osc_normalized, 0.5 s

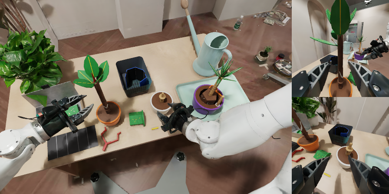R 402 -145 138, 76 34 -56, 42 -91 2, 51. L 448 149 237, 49 -87 -9, -87 -49 0, 46. Camera 104 0 817, 48 -10 -87, -20 -98 0

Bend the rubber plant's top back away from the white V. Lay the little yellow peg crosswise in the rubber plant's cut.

[-0.162, 0.106, -0.318, 0.081, -0.164, -0.057, -0.28, 0.000, 0.000, 0.000, 0.000, 0.000, 0.000, -0.08]
